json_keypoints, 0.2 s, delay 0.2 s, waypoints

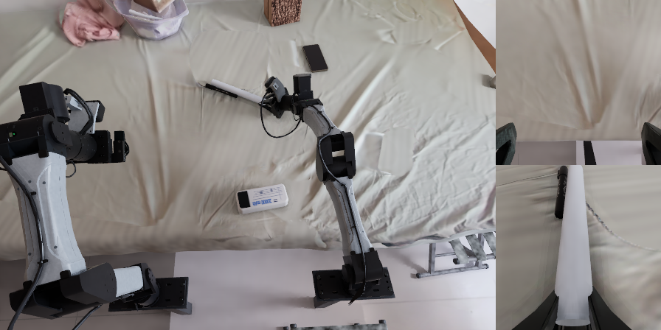R 662 -78 12, 47 78 -42, 86 -51 1, 20. L 276 324 310, 48 -1 -88, 0 -100 0, 98. Camera -116 -9 889, 50 0 -87, -4 -100 -3
{"right": {"points": [606.3, -171.0, 62.4, 645.3, -67.5, 12.0, 679.4, -87.6, 12.6]}, "left": {"points": [217.9, 325.1, 415.0, 275.6, 265.3, 310.2, 276.0, 383.5, 309.6]}}

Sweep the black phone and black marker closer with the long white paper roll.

{"right": {"points": [571.4, -153.4, 67.1, 584.0, -46.6, 12.9, 603.6, -51.0, 12.6]}}
